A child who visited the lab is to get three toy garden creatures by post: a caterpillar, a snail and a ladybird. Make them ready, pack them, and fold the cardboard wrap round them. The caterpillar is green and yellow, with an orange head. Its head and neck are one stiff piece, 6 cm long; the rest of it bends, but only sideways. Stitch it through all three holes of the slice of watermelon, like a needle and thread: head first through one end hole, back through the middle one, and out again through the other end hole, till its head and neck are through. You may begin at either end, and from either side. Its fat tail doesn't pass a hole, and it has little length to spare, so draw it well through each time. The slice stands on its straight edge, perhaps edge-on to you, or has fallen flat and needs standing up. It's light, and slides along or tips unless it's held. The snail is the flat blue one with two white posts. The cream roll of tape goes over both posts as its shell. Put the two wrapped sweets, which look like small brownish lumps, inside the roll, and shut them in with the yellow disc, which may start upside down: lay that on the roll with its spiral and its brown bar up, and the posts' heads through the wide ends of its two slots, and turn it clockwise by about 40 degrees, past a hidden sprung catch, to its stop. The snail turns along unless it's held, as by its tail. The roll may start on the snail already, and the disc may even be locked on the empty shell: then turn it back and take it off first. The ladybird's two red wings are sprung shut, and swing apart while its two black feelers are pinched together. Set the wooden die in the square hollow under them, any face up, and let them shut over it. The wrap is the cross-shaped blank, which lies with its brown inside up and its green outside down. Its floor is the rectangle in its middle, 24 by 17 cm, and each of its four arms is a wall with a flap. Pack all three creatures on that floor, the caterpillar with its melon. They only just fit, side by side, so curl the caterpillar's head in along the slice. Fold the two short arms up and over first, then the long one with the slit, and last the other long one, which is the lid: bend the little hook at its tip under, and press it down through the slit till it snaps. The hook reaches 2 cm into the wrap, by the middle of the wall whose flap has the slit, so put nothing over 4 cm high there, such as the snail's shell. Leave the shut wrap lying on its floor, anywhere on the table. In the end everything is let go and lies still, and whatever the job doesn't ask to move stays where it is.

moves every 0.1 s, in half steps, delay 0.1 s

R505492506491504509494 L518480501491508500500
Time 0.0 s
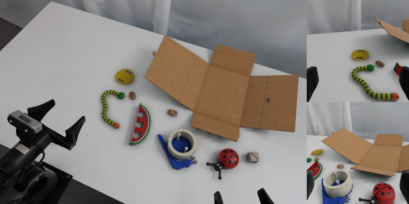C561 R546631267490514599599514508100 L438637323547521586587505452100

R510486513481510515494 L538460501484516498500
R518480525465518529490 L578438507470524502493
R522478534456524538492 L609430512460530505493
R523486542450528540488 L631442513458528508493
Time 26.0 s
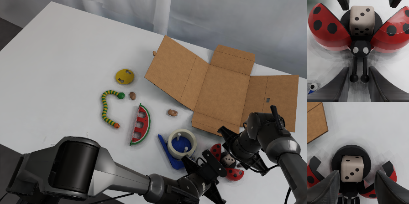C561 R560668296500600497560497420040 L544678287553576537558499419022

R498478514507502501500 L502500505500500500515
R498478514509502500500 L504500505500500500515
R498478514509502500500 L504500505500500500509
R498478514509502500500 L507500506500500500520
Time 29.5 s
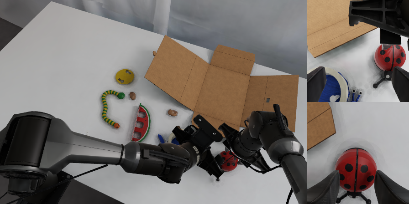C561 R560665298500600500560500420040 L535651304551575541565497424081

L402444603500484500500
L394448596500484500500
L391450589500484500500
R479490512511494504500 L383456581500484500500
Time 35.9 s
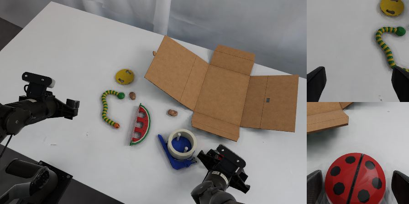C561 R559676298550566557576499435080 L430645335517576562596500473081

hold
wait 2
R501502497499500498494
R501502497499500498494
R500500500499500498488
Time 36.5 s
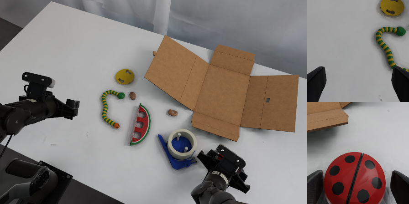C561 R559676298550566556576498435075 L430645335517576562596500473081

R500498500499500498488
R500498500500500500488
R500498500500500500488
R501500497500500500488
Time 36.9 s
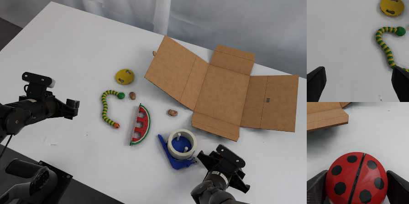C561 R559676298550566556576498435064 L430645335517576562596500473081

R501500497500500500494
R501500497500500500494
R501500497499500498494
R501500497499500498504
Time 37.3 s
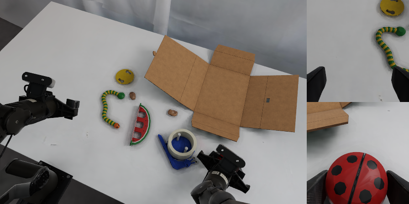C561 R559676298550566556576498435064 L430645335517576562596500473081

R498482501504500498500
R496464500506500499500
R496436502511500500500
R499416503515500500500
R495410522519498503500
R488408543522496505500
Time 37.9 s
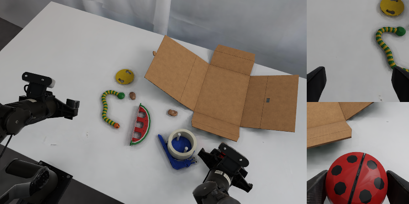C561 R558668298548564560577503436064 L430645335517576562596500473081

R471414581526488510500
R459422608527482516500
R453432629524476515500
R452438638523472512500
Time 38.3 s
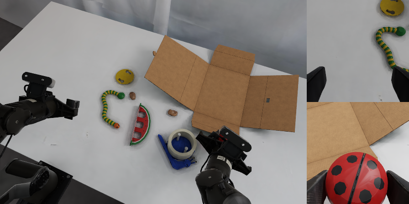C561 R553656311540558571580516442064 L430645335517576562596500473081

R460446641519470509500
R466448643519470507500
R477452644515470504500
R487454646513468501500
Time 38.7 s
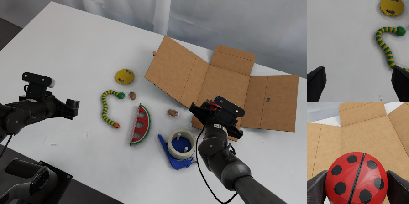C561 R547649335524553581587526457064 L430645335517576562596500473081

R506464644511466495500
R521472644507466490500
R547488633502468486500
R566500622498470481500
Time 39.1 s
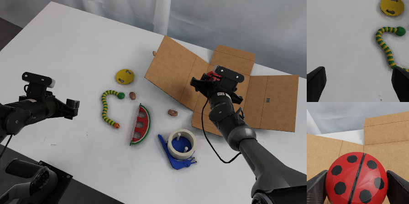C561 R549647359509550586593526475064 L430645335517576562596500473081

R590518598490476478500
R604530580487480475500
R614542558482486475500
R618548543482490475500
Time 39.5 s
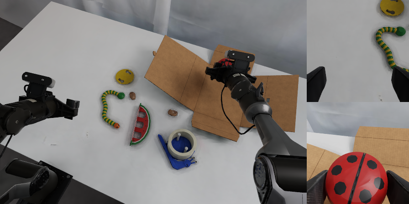C561 R564654376503556583598514487064 L430645335517576562596500473081

R602544526485494481500
R584534517486496484500
R558518511492498488500
R542504510496498491500
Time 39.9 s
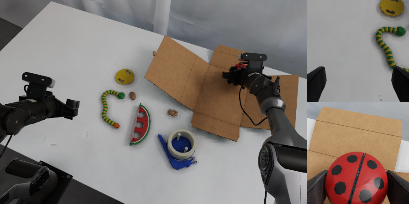C561 R581667379506565576599503490064 L430645335517576562596500473081

R526490510501500493500
R518482510
R509476511
R505470511506500499500
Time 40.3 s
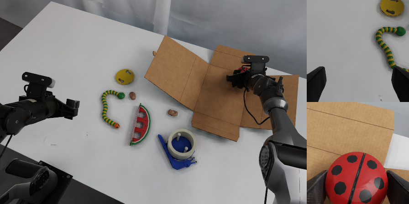C561 R585671378507568573600499491064 L430645335517576562596500473081

R503468512506500499500
R503468512506500499500
R503468512508500499500
R504470509508502499500
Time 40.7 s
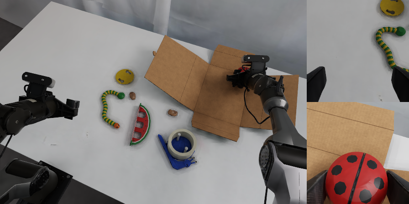C561 R586671379507568573600499491064 L430645335517576562596500473081

R504470509508502499500
R504472509508502499500
R502470510508502499500
R502470510508502499500
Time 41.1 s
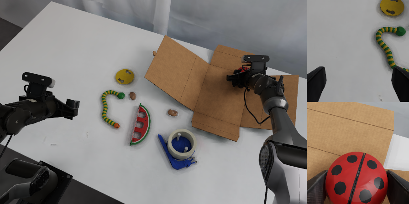C561 R586671379507569572600499491064 L430645335517576562596500473081

R502470510508502499500
R502470510508500499500
R502470510508500499500
R502470510508500499500
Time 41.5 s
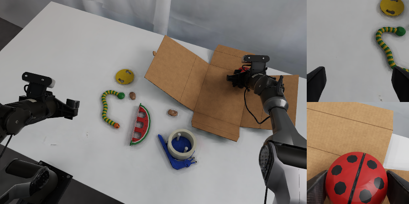C561 R586671379507569572600498491064 L430645335517576562596500473081

R501468513511502500500
R500464515513502501500
R500474515513502501500
R499486513512502501500
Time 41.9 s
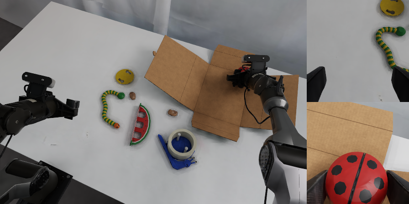C561 R586670379507568573600499491064 L430645335517576562596500473081

R500500511509502500500
R501510508507502501500
R501510508507502501500
R501506508509502500500
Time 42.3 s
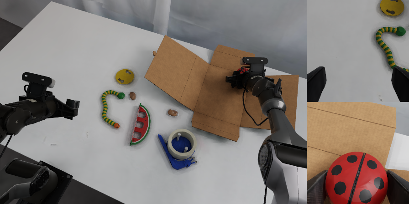C561 R586674379507567574600499491064 L430645335517576562596500473081

R502492510508502499500
R502486510508502499500
R503486507506502499500
R501486506
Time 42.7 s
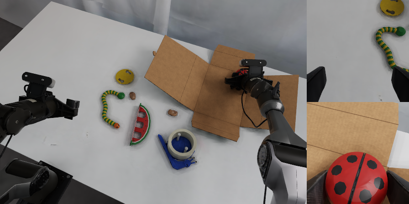C561 R586675380507566575600499491064 L430645335517576562596500473081

R501486506504502500514
R501486506504502500507
R501486506
R501486506
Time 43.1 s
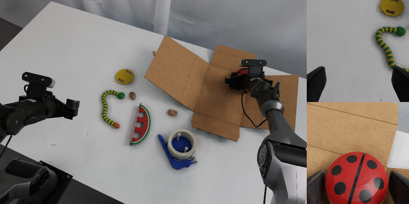C561 R586676380507566575600499491072 L430645335517576562596500473081

R501484506
R501486506
R501484506
R501486506
R501486506
R501486506
R501486506
R501486506
R500486504
R500488504
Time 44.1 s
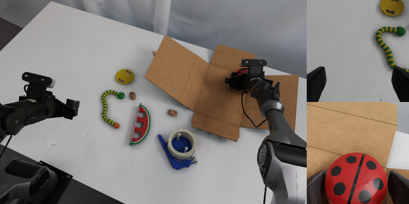C561 R586675380508565575600499491071 L430645335517576562596500473081

R499490503
R499490503
R497490503
R497490503
R499490503
R497490503
R497490503
R497490503
R497490503
R497490503
R498476501
R497464499
